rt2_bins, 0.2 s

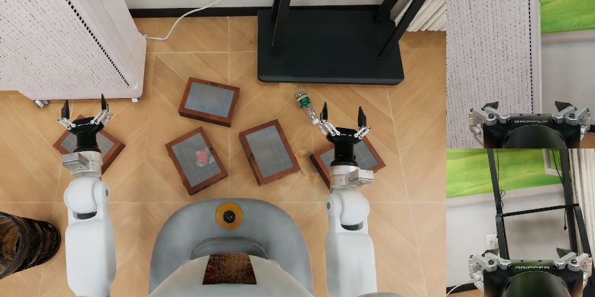R 496 -336 514, 99 -11 2, -11 -99 -13, 101. L 535 422 520, 98 20 -5, 20 -98 -3, 101. Camera 159 -2 1215, 29 2 -96, -1 -100 -2

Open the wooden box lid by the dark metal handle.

0 128 128 128 128 128 128 0 130 126 126 126 128 128 0
